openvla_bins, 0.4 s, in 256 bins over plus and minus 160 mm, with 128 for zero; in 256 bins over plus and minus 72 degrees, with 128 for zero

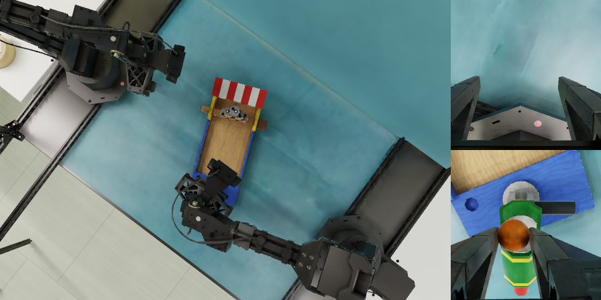R -44 113 941, 14 -14 98, 80 60 -3, 22. L -185 -204 916, 18 10 98, -23 97 -6, 58. Camera 1068, 0 -6 -100

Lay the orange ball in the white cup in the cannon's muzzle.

128 128 128 128 128 128 0 128 128 128 128 128 128 243
